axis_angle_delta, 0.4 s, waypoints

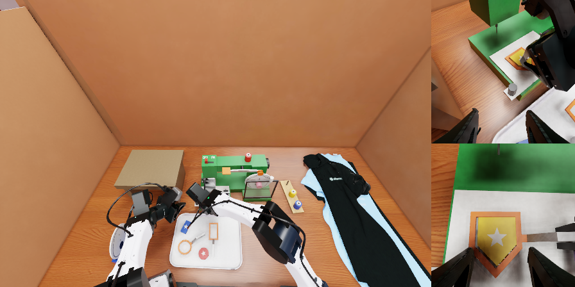R 368 114 76, 62 0 -78, 5 -100 5, 48. L 301 244 150, 65 -50 -57, -61 -79 0, 42. Camera -41 52 863, 70 5 -71, 3 -100 -3

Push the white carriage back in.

right position: -1.0 0.6 4.6; rotation: 0.76 -0.64 -0.09 3.8; gripper: 4.7
left position: 0.0 0.0 0.0; gripper: 4.2
